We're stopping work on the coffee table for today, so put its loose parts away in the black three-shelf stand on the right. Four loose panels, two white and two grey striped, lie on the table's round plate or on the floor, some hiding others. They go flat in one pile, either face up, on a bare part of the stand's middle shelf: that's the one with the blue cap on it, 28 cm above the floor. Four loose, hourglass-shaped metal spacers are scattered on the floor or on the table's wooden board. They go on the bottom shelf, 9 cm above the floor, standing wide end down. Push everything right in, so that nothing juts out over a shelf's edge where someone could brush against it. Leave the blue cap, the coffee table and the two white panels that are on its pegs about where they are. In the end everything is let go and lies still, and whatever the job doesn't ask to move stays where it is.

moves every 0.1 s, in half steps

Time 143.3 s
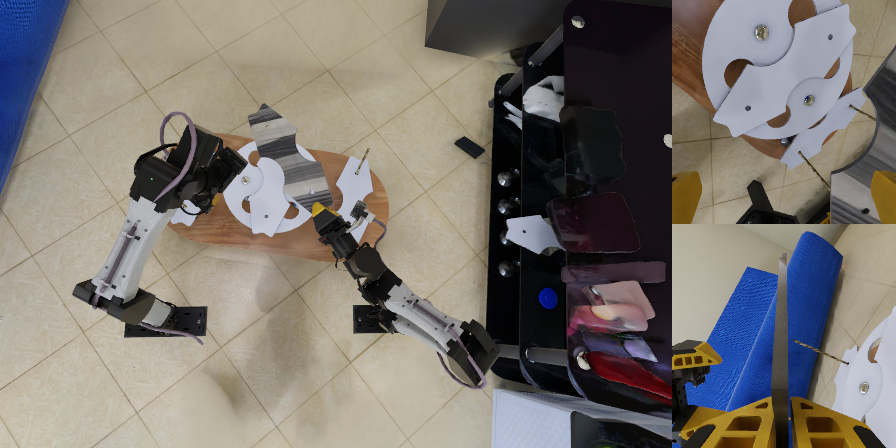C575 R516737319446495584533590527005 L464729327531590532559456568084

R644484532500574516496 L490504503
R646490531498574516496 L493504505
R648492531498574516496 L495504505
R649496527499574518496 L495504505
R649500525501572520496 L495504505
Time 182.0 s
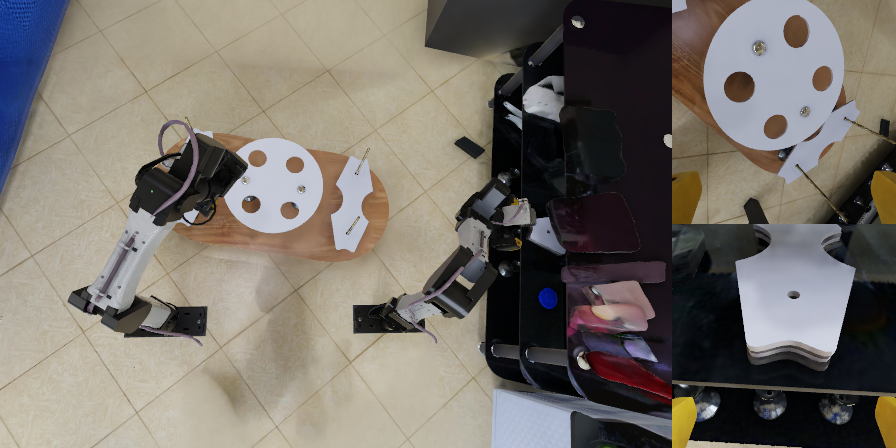C575 R658769319591540492493495400092 L464726326525588540559453566085

R436468489507512491500
R459476494505508493500
R479478493507508493500
R487474494507508491500
R491472493506508489500
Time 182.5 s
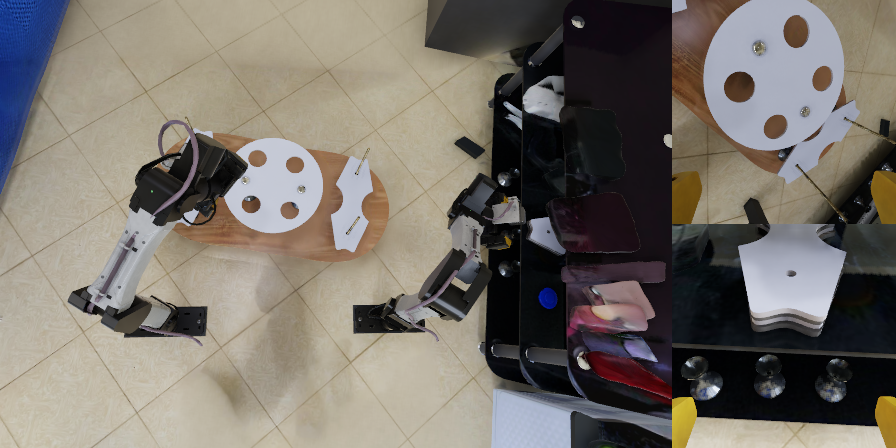C575 R652769319591541490492495400092 L464727326525588540559453566085

R493470493506506489500
R493470493504506489500
R493472493505506491500
R493472493505506491500
R493472493505506491500
R493470495504506489500
R493470495504504489500
R493470495505504491500
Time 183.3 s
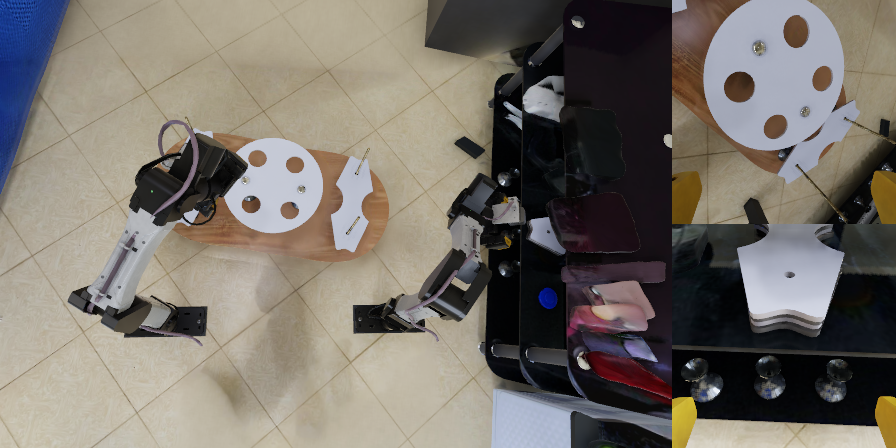C575 R652769319591540490491495400092 L464727326525588540559453566085

R493472493505504491500
R493472493505506491500
R493472493503504492500
R493472493505504491500
R493472493505504491500
R493472493505504491500
R493472493505504491500
R493472493505504491500
R493476493503504492500
